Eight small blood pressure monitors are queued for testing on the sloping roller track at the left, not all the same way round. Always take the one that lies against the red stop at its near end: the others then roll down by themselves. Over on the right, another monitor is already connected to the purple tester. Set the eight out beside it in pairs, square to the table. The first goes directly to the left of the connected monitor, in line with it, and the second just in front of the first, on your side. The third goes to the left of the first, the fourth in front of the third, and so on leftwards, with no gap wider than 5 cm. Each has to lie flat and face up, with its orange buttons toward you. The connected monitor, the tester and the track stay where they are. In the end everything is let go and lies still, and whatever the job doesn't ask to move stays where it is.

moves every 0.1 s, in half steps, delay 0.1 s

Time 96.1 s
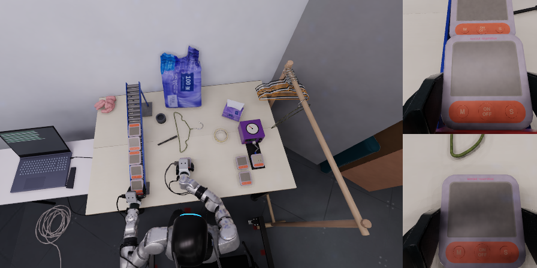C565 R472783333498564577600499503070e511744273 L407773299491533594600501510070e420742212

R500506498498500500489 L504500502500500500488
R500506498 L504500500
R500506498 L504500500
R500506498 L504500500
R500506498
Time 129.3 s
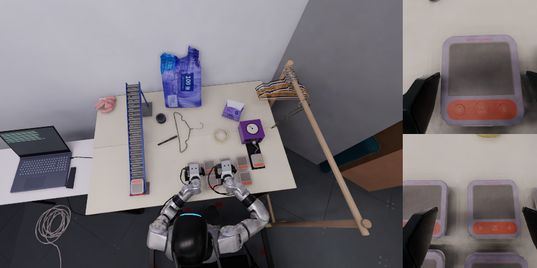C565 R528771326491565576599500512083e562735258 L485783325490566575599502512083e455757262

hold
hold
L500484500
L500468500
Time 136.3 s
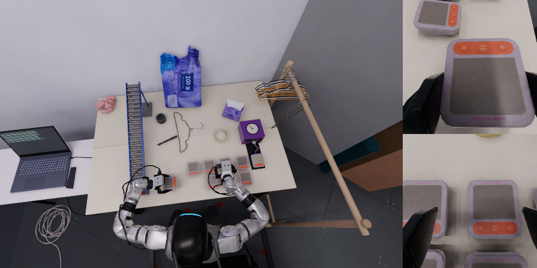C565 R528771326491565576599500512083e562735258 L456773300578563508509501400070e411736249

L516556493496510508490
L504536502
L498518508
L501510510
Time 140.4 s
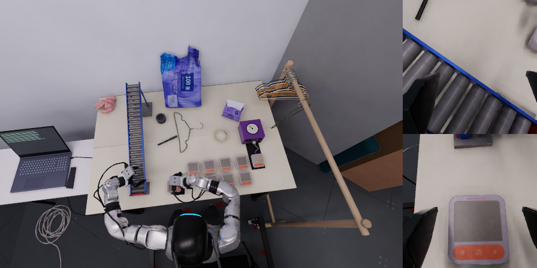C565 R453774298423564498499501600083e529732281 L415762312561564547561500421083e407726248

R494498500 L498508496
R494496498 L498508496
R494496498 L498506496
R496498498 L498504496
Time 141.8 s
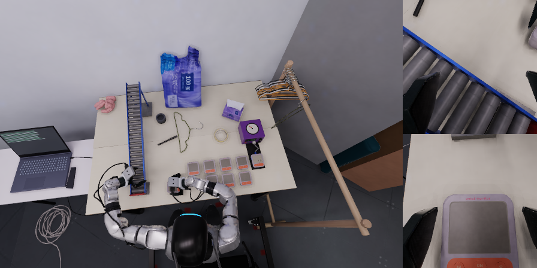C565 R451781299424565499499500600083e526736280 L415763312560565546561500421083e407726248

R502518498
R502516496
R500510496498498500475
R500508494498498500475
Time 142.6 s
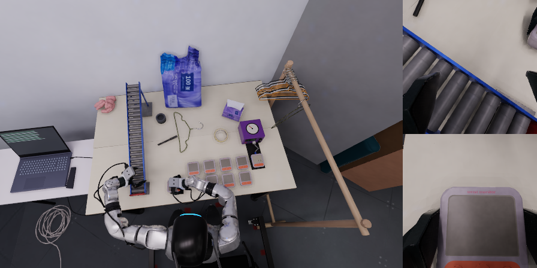C565 R451783299423564498497500600070e525737279 L415763312560565546561500421083e407726248

R502506496
R502506496
R502506496
R502506496
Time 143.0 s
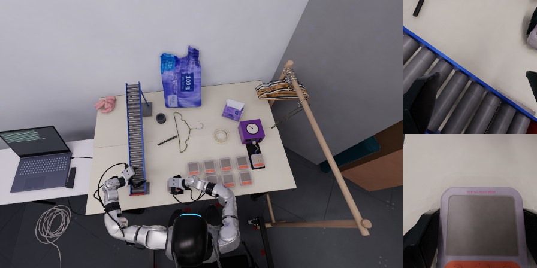C565 R451784299423564499498499600070e525737279 L415763312560565546561500421083e407726248

R502506496
R502486496
R502468496
R512442497
R518420503
R542436508498518502490
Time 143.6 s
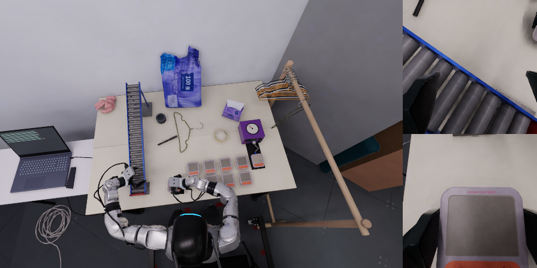C565 R454777299424565499498499600070e530735280 L415763312560565546561500421083e407726248

R559456509496534502490
R561474509498558504490
R550482507500572504490
R542482506500578504490
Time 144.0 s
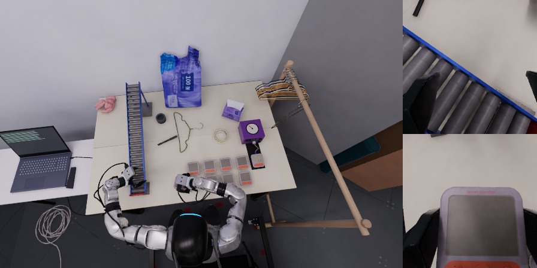C565 R465773301428565523531500595070e539736277 L415763312560565546561500421083e407726248

R547482514502580502490
R551482517502582502490
R549484515502582502490
R551486515502584502490
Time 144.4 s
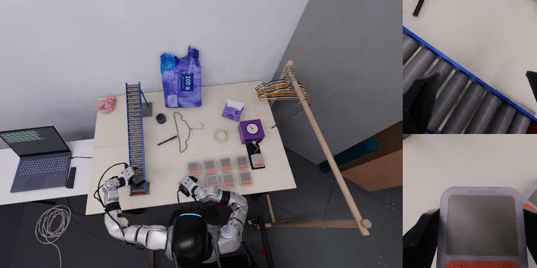C565 R474772304449565556573499568070e540746270 L415763312560565546561500421083e407726248

R553488515502584502490
R557496513502580502490
R557506511500576502490
R541528510502552500490
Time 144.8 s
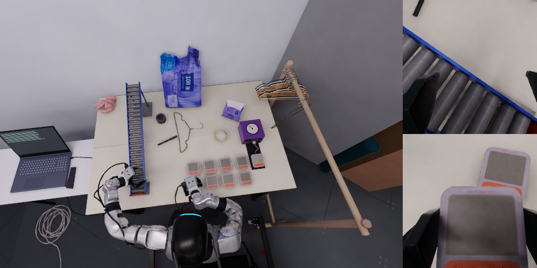C565 R482772305478565573595500530070e536753264 L415763312560565546561500421083e407726248

R524546507502530500490
R512550503504510498490
R500540498
R496526498e497512478
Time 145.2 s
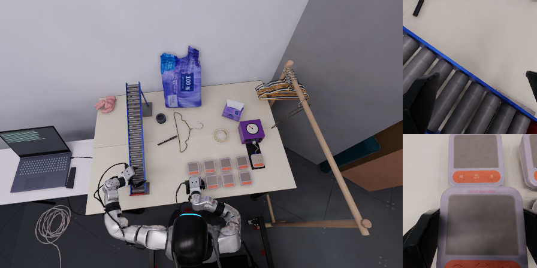C565 R487779307492565576599499511070e534757259 L415763312560565546561500421083e407726248

R496520496e495512480
R496512498
R494508498
R494504496500498502514
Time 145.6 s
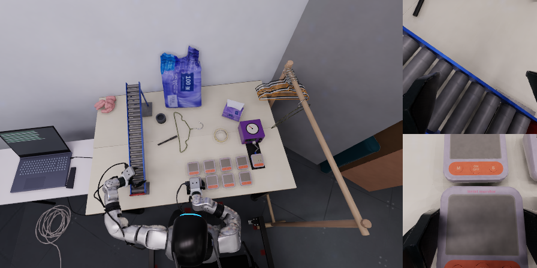C565 R487783307493564576599498511070e534758256 L415763312560565546561500421083e407726248

R494500496500498502514
R494500494500498502510
R494500494
R494500494
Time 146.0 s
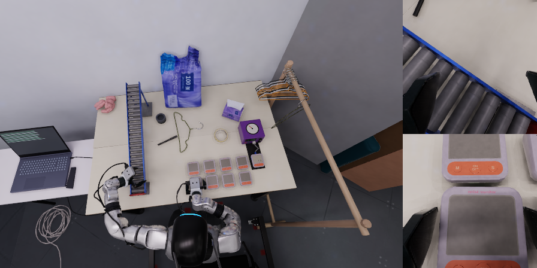C565 R487783307493564576599498510083e534758256 L415763312560565546561500421083e407726248

R494500494
R494500494
R494500494
R494500496
R496500498
hold
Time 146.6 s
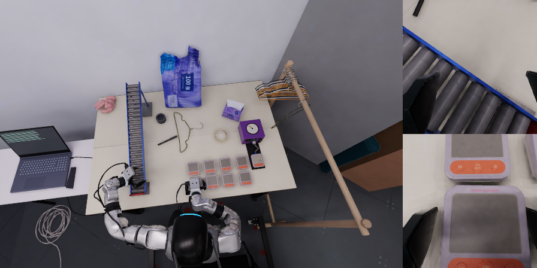C565 R487783307492564576599499511083e533758256 L415763312560565546561500421083e407726248

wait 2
R498482506
R499464514
R513448523
R528444529
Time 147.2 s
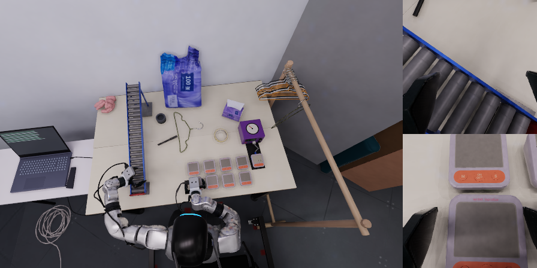C565 R486779308492563577599499511083e534757257 L415763311560565546561500421083e407726248

R572458534
R612474540
R643482546
R645484546
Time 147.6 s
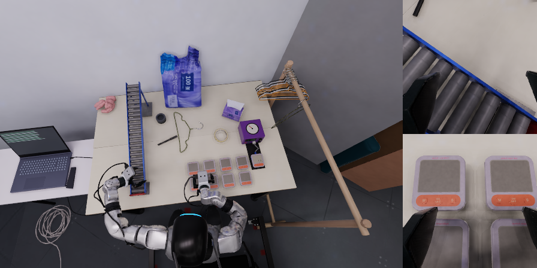C565 R501774314493564577599498511083e544752259 L415763311560565546561500421083e407726248

R651484548
R655484552
R653484552
R655482554
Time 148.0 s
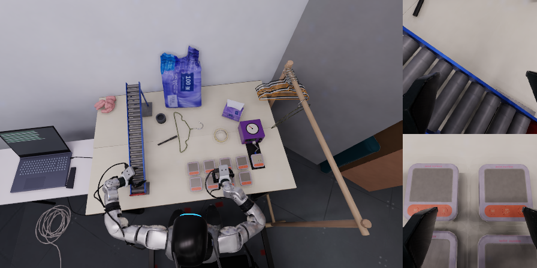C565 R531773322490566575599499513083e561740253 L415763311560565546561500421083e407726248

R623482544
R594484533504506502500
R551484523504504500500
R533480516506504498500
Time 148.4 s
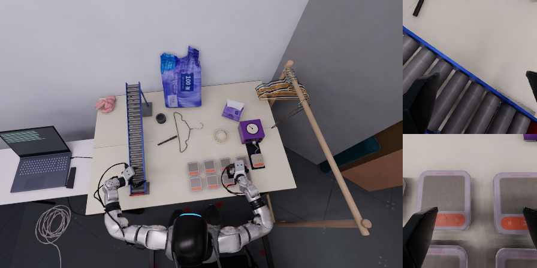C565 R546774327489566574599501513083e566734251 L415763311560565546561500421083e407726248

R521480513506504498500
R519482509504504500500
R519484509504506500500
R519484509504506498500
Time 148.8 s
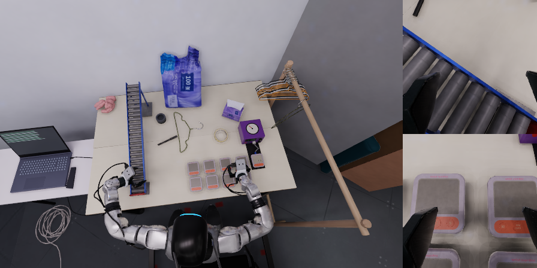C565 R547773327489566575599501514083e566734251 L415763311560565546561500421083e407726248

R514486507504504500500
R508490506
R504494504
hold
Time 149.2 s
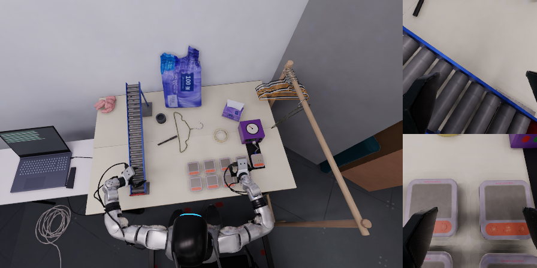C565 R549771328491565576599500512083e566733251 L415763311560565546561500421083e407726248

hold
hold
hold
hold
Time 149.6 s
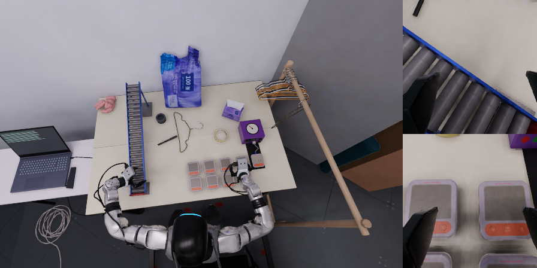C565 R549771328491565576599500512083e566733251 L415763311560565546561500421083e407726248

hold
hold
hold
hold
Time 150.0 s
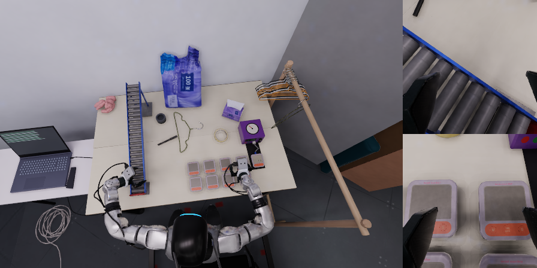C565 R549771328491565576599500512083e566733251 L415763311560565546561500421083e407726248

hold
hold
hold
hold
